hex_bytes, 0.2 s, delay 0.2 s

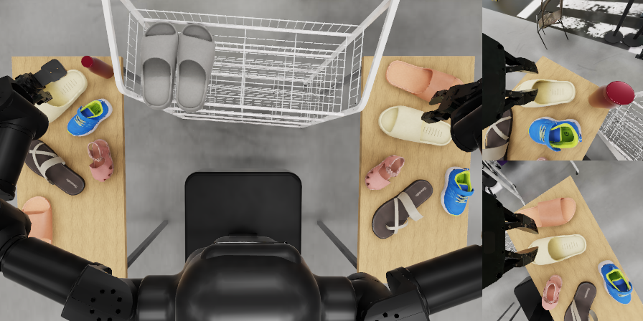R 575 1066 96, -3 100 -2, -48 -4 -88, 35. L -639 1075 167, -29 93 22, 51 34 -79, 39. Camera 1109, -1 100 -6, 100 1 0

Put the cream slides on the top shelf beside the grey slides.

8587DC82F8288037A09E980080080080080080093D
